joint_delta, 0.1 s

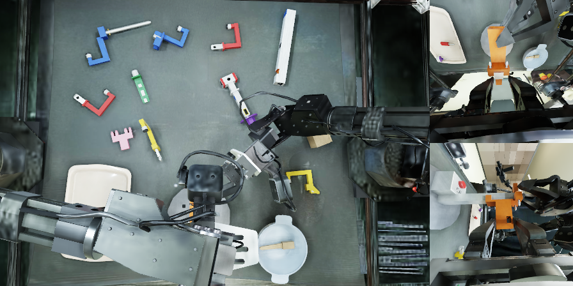R joints -15 16 38 117 73 120, -74 -6 174, -70 71 1, 0 -2 100, 36. L joints -11 26 -35 -12 94 -103, -151 -3 219, -22 -1 -98, -1 -100 1, 34. Camera -3 -2 699, 7 -5 -100, 0 -100 5

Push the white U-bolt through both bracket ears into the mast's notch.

R514499502494495501464 L491502499496503500501
